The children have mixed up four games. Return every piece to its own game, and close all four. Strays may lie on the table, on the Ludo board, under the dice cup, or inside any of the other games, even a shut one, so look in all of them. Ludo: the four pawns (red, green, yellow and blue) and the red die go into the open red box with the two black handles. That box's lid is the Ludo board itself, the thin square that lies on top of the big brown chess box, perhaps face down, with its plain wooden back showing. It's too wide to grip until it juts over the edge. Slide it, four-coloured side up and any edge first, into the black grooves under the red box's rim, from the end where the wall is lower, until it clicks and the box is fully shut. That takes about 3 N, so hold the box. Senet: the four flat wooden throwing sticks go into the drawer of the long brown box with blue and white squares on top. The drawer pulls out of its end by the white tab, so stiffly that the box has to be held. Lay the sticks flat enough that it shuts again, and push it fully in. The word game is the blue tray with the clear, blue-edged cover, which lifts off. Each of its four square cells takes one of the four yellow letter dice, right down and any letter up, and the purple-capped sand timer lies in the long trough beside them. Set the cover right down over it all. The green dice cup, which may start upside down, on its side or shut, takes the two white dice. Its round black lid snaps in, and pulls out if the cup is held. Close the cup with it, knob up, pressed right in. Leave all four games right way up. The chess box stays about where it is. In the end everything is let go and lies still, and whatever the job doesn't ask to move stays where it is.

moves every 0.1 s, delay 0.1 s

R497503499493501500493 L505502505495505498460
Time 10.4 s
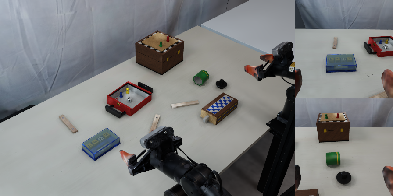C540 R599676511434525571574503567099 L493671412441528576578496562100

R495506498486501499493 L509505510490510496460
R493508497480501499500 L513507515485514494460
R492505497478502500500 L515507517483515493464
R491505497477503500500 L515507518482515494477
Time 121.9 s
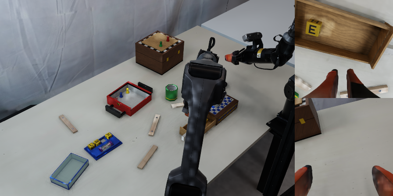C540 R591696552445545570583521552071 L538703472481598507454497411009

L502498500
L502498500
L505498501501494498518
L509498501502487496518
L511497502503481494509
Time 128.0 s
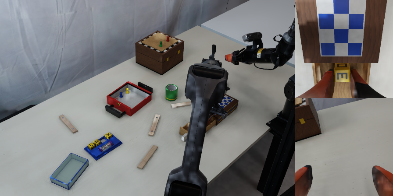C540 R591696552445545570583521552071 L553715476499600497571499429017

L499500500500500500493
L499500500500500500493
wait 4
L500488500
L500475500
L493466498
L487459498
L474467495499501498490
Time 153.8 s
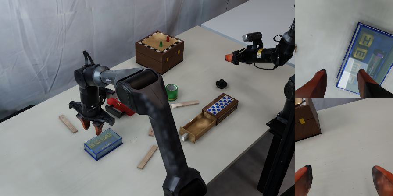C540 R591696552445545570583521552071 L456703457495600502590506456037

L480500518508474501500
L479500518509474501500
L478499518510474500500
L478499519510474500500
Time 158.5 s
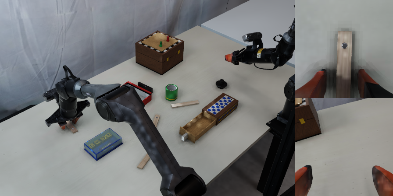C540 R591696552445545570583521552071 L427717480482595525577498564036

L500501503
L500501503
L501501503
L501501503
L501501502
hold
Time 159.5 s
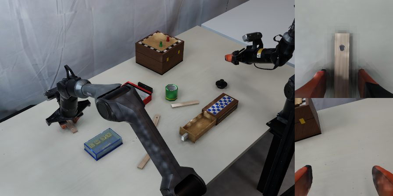C540 R591696552445545570583521552071 L427717481481595525578499563030

L500501499500500499486
L500501500500500499492
L500501499499500499492
L501501499499500499492
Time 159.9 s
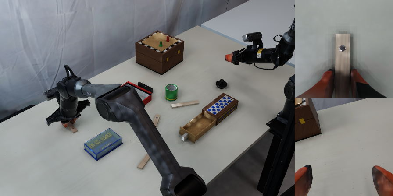C540 R591696552445545570583521552071 L427717481480595526578499563018

L501488498
L502475497
L502464498
L501454499
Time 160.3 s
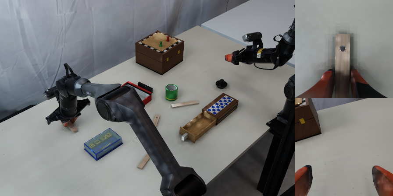C540 R591696552445545570583521552071 L428715481482595524578499562019

L513454499501504500490
L526460497500507499490
L528471497499508498490
L536480498499510497490
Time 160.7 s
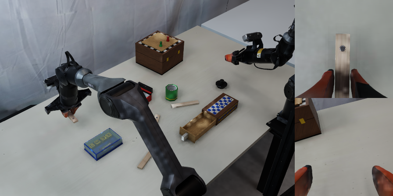C540 R591696552445545570583521552071 L431703480483596524580499560019

L542485498499511496490
L546485497499513495490
L535486500500510497490
L535486499500510497490
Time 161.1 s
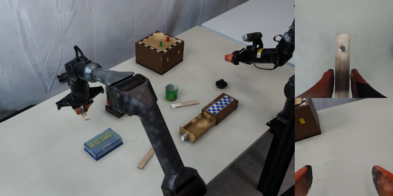C540 R591696552445545570583521552071 L443700479490597524587496550019

L538487498500511497490
L545487497500513496490
L535488498500510497490
L536489498500511497490
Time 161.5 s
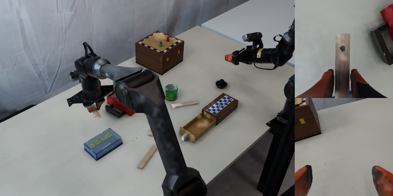C540 R591696552445545570583521552071 L455697478496597523592494539019

L539490497500512497490
L546490496500514496490
L537491497501511497490
L537491497501511497490
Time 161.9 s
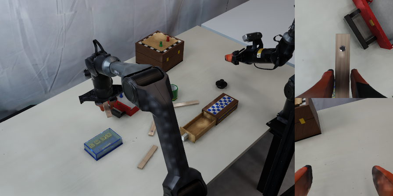C540 R591696552445545570583521552071 L467695477502597523596491527019

L539491496501512496490
L545491496501514496490
L536492498501511497490
L537493497501512497490
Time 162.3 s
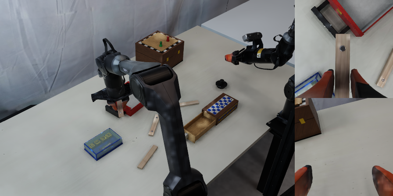C540 R591696552445545570583521552071 L479694476509597522598488514019

L540494496501513497490
L546494495501515496490
L535493497501511497490
L535493496502512497490
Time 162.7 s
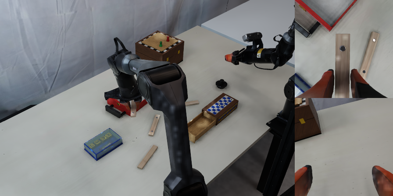C540 R591696552445545570583521552071 L491693475514597521599485500019

L539494495502513497490
L545494495502516496490
L548495496502517496490
L549495495502517496490
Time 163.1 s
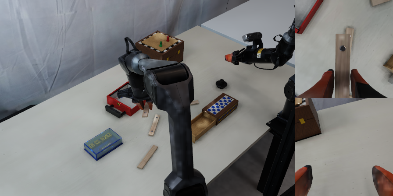C540 R591696552445545570583521552071 L503693474520596519597483485019

L546496495502516496490
L546497495502516496490
L546498495502517496490
L544498495502516496490
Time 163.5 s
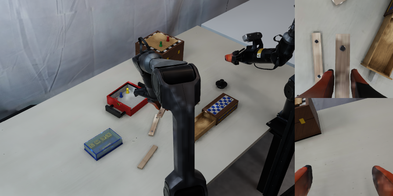C540 R591696552445545570583521552071 L517693473527595516592480467019

L545499494502517495490
L546500494502517495490
L544500494502516496490
L544503494501516496490
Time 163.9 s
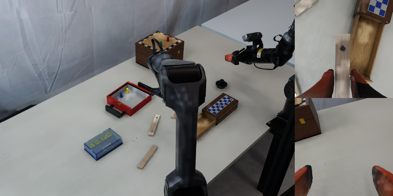C540 R591696552445545570583521552071 L531694471533594512584477450019

L544507494501516495490
L540508495500515495490
L532518496500512496490
L524526496500509497490
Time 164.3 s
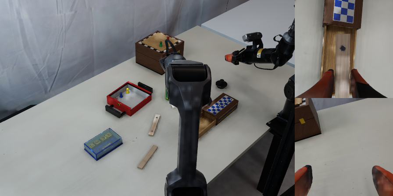C540 R591696552445545570583521552071 L545696469538592507573474436019

L515521498500505498490
L508521499
L504521500
L502522500
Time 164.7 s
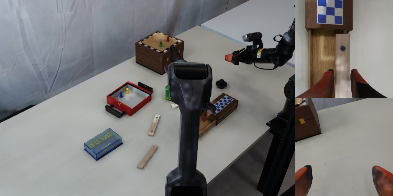C540 R591696552445545570583521552071 L549703468540592504568473432019

L502518499
L502514499
L503512499
L503511499
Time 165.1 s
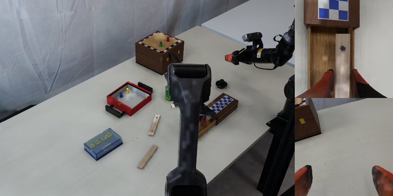C540 R591696552445545570583521552071 L549708469540592504568473432019

L502511499
L502510499
L502510498
L502509498
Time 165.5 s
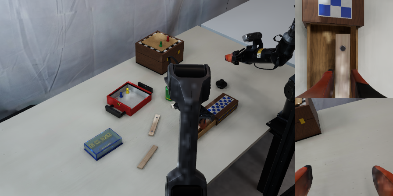C540 R591696552445545570583521552071 L549711469540591504568473432019

L502506498
L502503498
L503502498
L503502498
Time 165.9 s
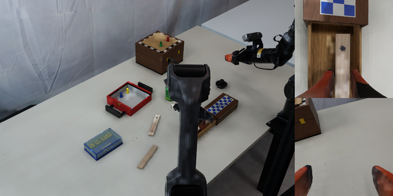C540 R591696552445545570583521552071 L549713469540592505568474432019

L502501498
hold
hold
hold
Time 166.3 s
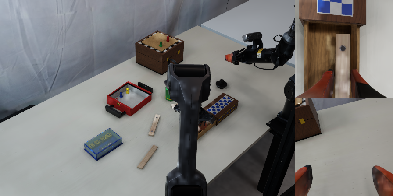C540 R591696552445545570583521552071 L549713468541591504568473432019

hold
L500500500500500500514
hold
hold
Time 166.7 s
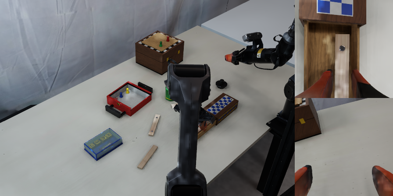C540 R591696552445545570583521552071 L549713468541591505568473432026

L500500500500500500491
L500500500500500500491
L500500500500500500495
hold
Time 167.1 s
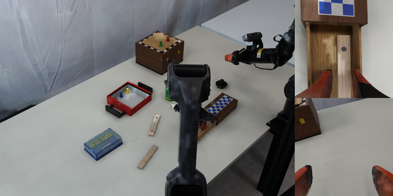C540 R591696552445545570583521552071 L549713468541591505568473432023

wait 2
L498486500
L496473499
L488464494499499502500
L481459491499498504500
L470472485498497507513
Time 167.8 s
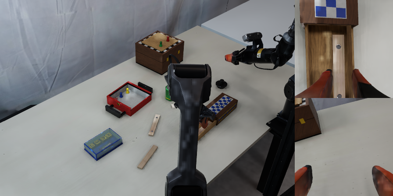C540 R591696552445545570583521552071 L549707467540592504568473432023

L463485479498496509513
L459495475497496510508
L470498480497497508500
L469498481498496508500
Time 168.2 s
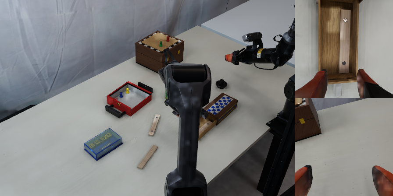C540 R591696552445545570583521552071 L538703461532595503572478435035

L466498479498496509500
L460499476498495510500
L469498483499496508500
L469498483499495509500
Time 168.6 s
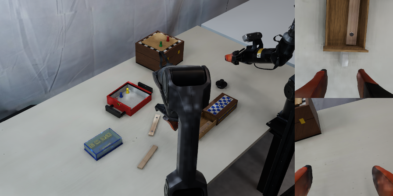C540 R591696552445545570583521552071 L529703454524597500576481438036

L465498481499494510500
L459499477499494511500
L468499484500495508500
L469498484500495508500
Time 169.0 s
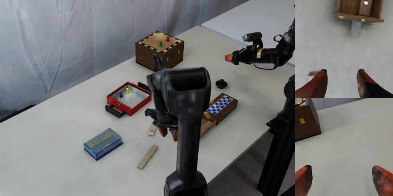C540 R591696552445545570583521552071 L519704447515599498580487442036

L470498484500495508500
L469498483499495508500
L472498486499495508500
L477498489500496506500
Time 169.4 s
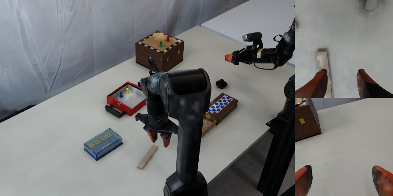C540 R591696552445545570583521552071 L511705442509600497583491445036

L480498491501496505500
L483497493501497505500
L485497494501497505500
L486497495501498504500
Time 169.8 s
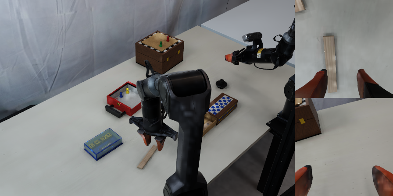C540 R591696552445545570583521552071 L507705439505600496585494448036

L486497495500498504500
L487497495500498504500
L487497495501498504500
L489497496501498503500
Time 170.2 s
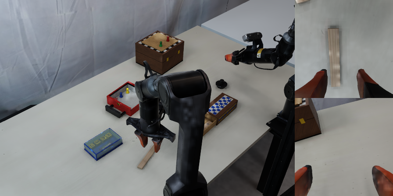C540 R591696552445545570583521552071 L504705437502600496586496449036

L492497498501498502500
L494497500
L494497500
L494497500
L495497500
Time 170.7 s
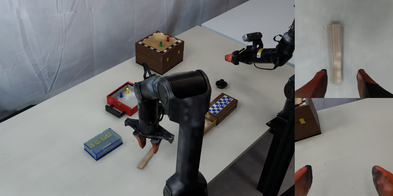C540 R591696552445545570583521552071 L503705436502600496586496450036

L496497501
L497498501
L498499501
hold
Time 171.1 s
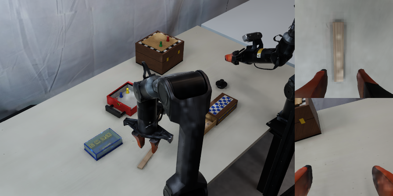C540 R591696552445545570583521552071 L502705436501600496587498450036

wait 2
L499509502
L499519504
L499518503
L501521500
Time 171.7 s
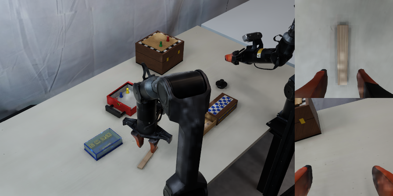C540 R591696552445545570583521552071 L501706438499600498587500451036

L501521498
L502522498
L502520497
L502517497
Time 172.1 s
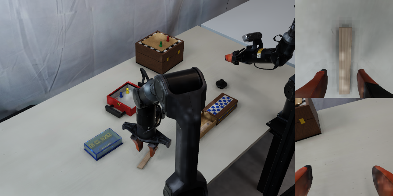C540 R591696552445545570583521552071 L500711438499600498587500451036

L503515497
L503515497
L503515497
L503515497
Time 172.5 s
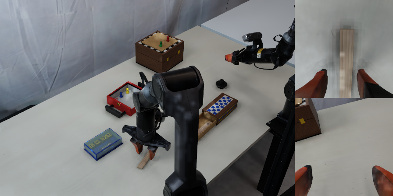C540 R591696552445545570583521552071 L500715439499600499587500451036

L504512496
L504509496
L504507496
L504506496
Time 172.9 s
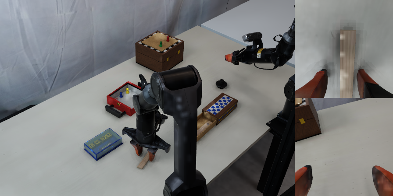C540 R591696552445545570583521552071 L500717439499600499587501451036

L504506496
L504506496
L503505497
L502503498
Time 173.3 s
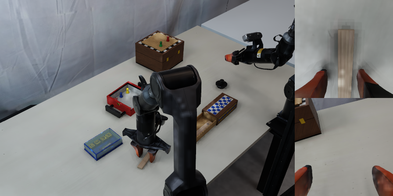C540 R591696552445545570583521552071 L500718438499600497587499451036

hold
hold
hold
L501500499500500500474
L501500500500500500474
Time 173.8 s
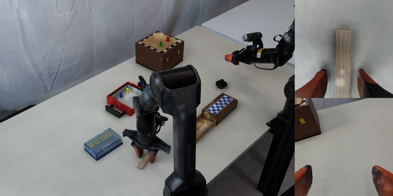C540 R591696552445545570583521552071 L500718438500600497587499451030

L501500499500500500486
L501500499499500500493
L501500499499500500493
L501500499500500500493
L500488500
L500476499
L500464499
